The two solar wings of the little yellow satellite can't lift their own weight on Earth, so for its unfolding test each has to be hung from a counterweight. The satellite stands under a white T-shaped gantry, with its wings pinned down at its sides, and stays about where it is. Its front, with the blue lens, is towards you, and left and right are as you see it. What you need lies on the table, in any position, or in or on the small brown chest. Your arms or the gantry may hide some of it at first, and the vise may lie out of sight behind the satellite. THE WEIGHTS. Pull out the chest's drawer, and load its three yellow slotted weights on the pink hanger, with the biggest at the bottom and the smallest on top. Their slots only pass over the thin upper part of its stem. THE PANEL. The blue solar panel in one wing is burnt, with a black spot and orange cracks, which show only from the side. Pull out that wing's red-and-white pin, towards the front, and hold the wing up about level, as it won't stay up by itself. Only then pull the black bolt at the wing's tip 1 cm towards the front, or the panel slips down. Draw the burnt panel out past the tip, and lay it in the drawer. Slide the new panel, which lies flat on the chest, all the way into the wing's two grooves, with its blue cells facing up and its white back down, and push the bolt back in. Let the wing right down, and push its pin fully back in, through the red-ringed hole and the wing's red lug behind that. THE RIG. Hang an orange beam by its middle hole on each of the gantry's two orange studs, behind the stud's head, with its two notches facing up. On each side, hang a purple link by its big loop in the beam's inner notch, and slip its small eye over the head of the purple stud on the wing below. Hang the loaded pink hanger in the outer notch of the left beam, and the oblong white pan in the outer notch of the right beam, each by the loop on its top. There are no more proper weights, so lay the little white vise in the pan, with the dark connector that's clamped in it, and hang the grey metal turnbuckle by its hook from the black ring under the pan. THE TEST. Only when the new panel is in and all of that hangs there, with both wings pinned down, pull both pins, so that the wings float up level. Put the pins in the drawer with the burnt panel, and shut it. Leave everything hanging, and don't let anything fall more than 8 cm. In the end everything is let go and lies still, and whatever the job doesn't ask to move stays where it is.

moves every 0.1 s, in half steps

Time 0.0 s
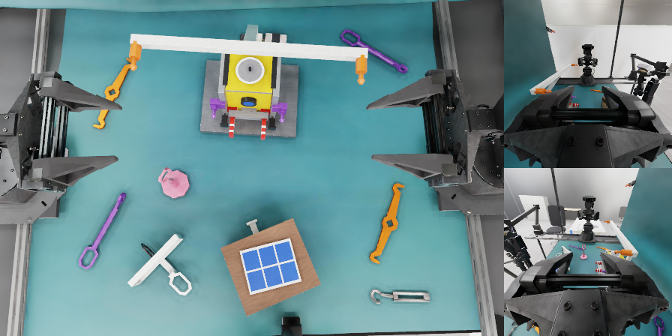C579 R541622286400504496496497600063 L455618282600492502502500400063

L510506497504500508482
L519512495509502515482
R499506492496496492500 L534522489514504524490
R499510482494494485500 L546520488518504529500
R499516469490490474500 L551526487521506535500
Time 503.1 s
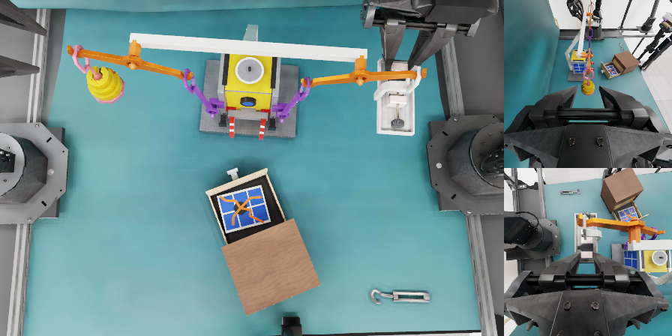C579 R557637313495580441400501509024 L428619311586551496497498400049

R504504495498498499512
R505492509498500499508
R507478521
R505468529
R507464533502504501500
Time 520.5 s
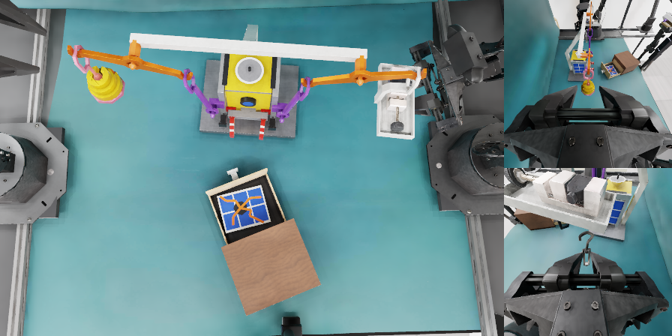C579 R559664311415547478477504597017 L428619311586551496497498400049

R473456499494486536490
R472464493496488530490
R475476496497494520490
R478488495497498510490
R481494495
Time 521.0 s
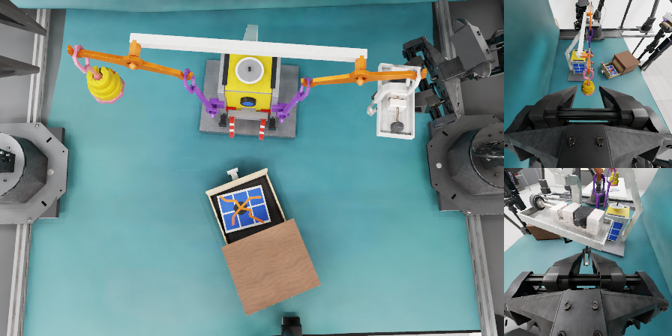C579 R555659310410534472471501596017 L428619311586551496497498400049

R480496497
R484498495
R488498498
R496500502
hold
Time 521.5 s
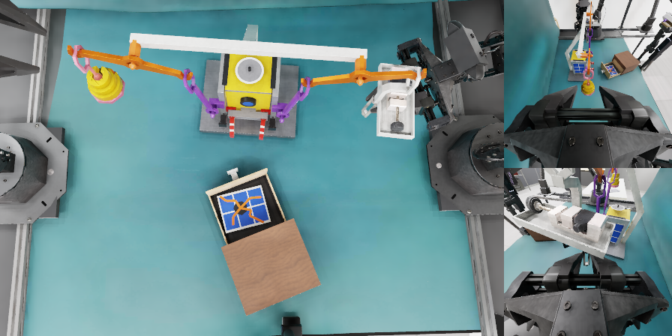C579 R552659309410533472471500596017 L428619311586551496497498400049

hold
hold
hold
R497496500
hold
hold
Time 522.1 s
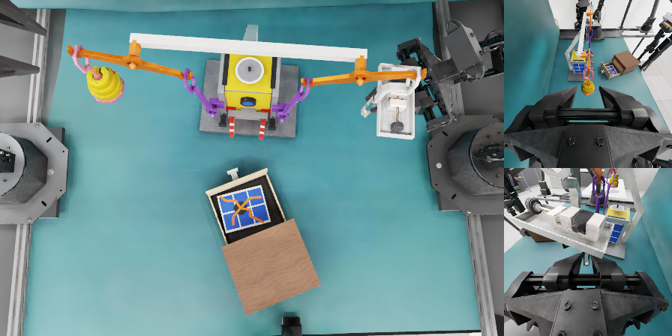C579 R552658309410533472471501596017 L428619311586551496497498400049

hold
R503500492
R506502487503498500490
R509502482
R512504479
R511506476
R511506476
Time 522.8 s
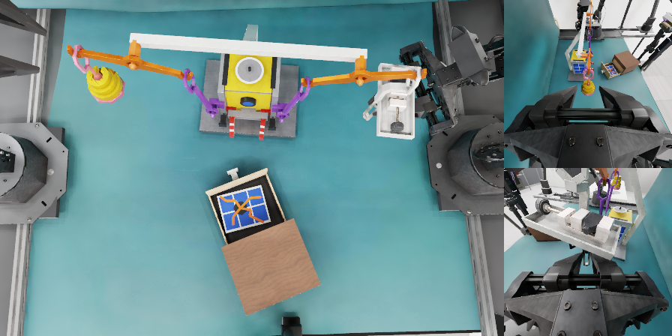C579 R553658307410533472470499595017 L428619311586551496497498400049

R509506482
R509506482498500496490
R511506480
R510506485
R506508489
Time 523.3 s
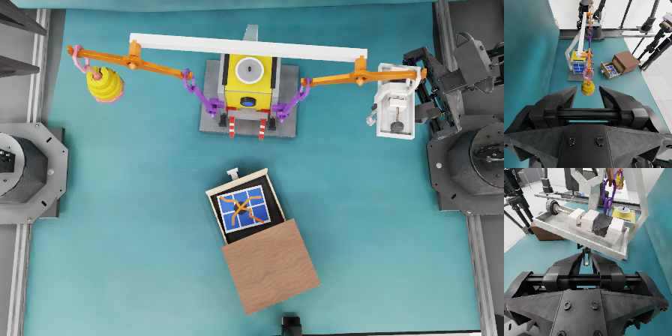C579 R554658304410534472470498595017 L428619311586551496497498400049

R505508491
R503506492
R505508494
R504508495
R504508495
R503508492
R504506495
R505506494
R504508495
R503508492
R505506494
R504508495
R504508495
R504508495
R504508495
R504506495
R504508495
R504506495
R504506495
R504506495
R502504497
R502504497
R502504497
R501504498
R501510498
R502514497
R502518497
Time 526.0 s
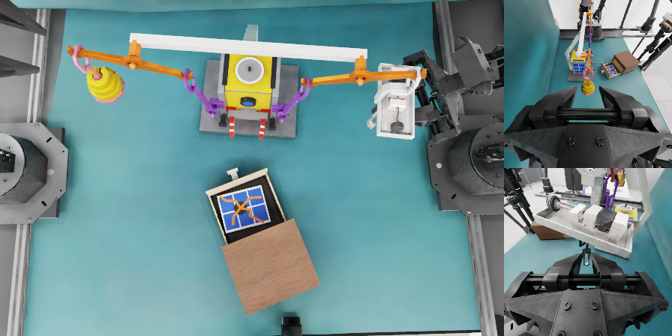C579 R555659303410534472470499595017 L428619311586551496497498400049

R502518497
R502518497
R501516498
R502516497
R501514496
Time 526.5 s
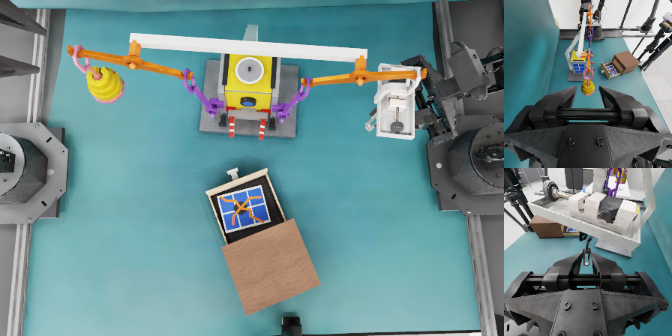C579 R555662303410534472470499595017 L428619311586551496497498400049

R501510496
R501506496
R502504497
R502504497
R501504496
R501504496
